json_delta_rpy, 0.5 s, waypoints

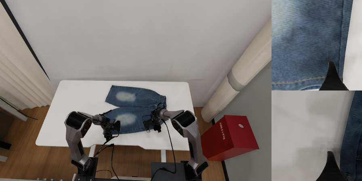R 279 -112 29, -2 -2 -100, 93 38 -2, 43. L 217 218 29, -2 1 -100, -99 -12 2, 43. Camera -106 -8 1071, 56 4 -83, 4 -100 -2

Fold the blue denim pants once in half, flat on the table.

{"right": {"position": {"x": 1.4, "y": -2.5, "z": -12.1}, "rotation": {"roll": -0.2, "pitch": -0.1, "yaw": -0.5}, "grip": 0.42}, "left": {"position": {"x": 1.1, "y": 1.0, "z": -12.2}, "rotation": {"roll": 0.0, "pitch": -0.3, "yaw": 0.3}, "grip": 0.42}}
